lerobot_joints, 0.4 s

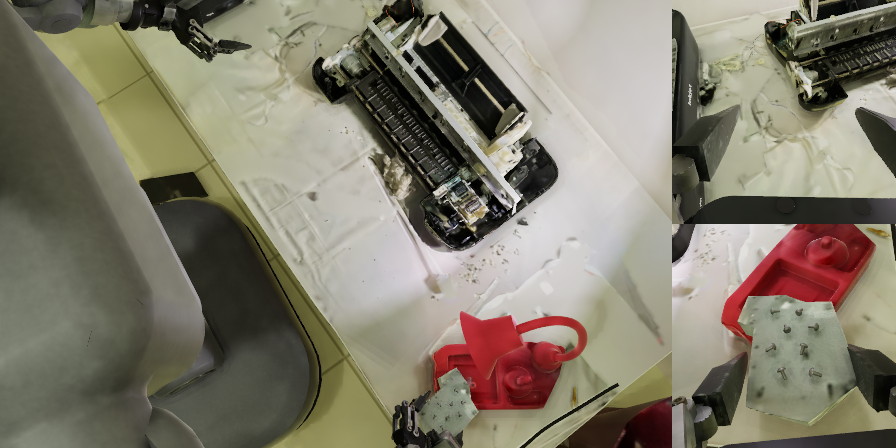R joints -105 40 22 96 44 2 -1, 281 -356 55, 67 21 -71, 23 -97 -7, 75. L joints 117 -55 -45 -115 -27 4 11, 298 337 185, 79 -21 -58, -26 -96 -2, 88. Camera 168 -204 1103, 10 19 -98, 87 -49 0
{"right_j1.pos": -105.4, "right_j2.pos": 40.0, "right_j3.pos": 22.1, "right_j4.pos": 95.6, "right_j5.pos": 44.2, "right_j6.pos": 1.8, "right_j7.pos": -1.0, "right_grip.pos": 85, "left_j1.pos": 116.9, "left_j2.pos": -54.6, "left_j3.pos": -44.9, "left_j4.pos": -114.7, "left_j5.pos": -26.6, "left_j6.pos": 4.0, "left_j7.pos": 11.1, "left_grip.pos": 100}

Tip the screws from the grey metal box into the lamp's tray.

{"right_j1.pos": -105.5, "right_j2.pos": 37.9, "right_j3.pos": 23.1, "right_j4.pos": 99.1, "right_j5.pos": 46.4, "right_j6.pos": -5.0, "right_j7.pos": 1.3, "right_grip.pos": 37, "left_j1.pos": 116.9, "left_j2.pos": -54.6, "left_j3.pos": -44.9, "left_j4.pos": -114.7, "left_j5.pos": -26.6, "left_j6.pos": 4.0, "left_j7.pos": 11.1, "left_grip.pos": 100}
